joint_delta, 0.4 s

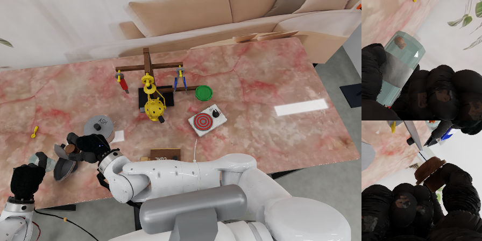R joints -56 -88 5 -93 -8 39 -31, 338 293 236, 0 98 -18, -100 0 0, 25, tips 13 -126 199, 8 -167 198, 8 -122 130, 21 -121 123, 31 -118 111. L joints 105 -10 -40 -85 41 45 65, 354 472 116, 70 -1 -72, 70 -18 69, 45, tips -16 112 192, -14 174 194, -1 122 125, 9 123 120, 18 125 100. Camera 78 -32 914, 40 -7 -91, -17 -99 0

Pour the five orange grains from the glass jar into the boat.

R500500500500500500500475t500500500i500500500l500500500 L496476513506570611478455t499501500i500500500r500500500l500500500
